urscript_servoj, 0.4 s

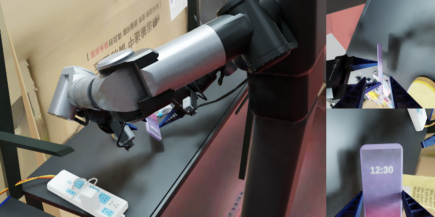R joints -51 -35 87 -113 4 49 -104, 307 91 73, 41 63 -66, 55 40 73, 56. L joints -53 66 -67 -76 -48 -71 132, 304 178 121, -32 -63 -71, 59 45 -67, 36. Camera -250 1036 919, 39 -71 -59, -88 -48 0
servoj([-0.8814, -0.6087, 1.5208, -1.9741, 0.0735, 0.8538, -1.8162]) # right
rq_move(116) # right
servoj([-0.9319, 1.1569, -1.1744, -1.3309, -0.8387, -1.2354, 2.3001]) # left
rq_move(167) # left

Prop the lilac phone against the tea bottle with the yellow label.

servoj([-0.8539, -0.6011, 1.5144, -1.9621, 0.1300, 0.8375, -1.8064]) # right
rq_move(216) # right
servoj([-0.9357, 1.1584, -1.1839, -1.3320, -0.8313, -1.2315, 2.3025]) # left
rq_move(169) # left
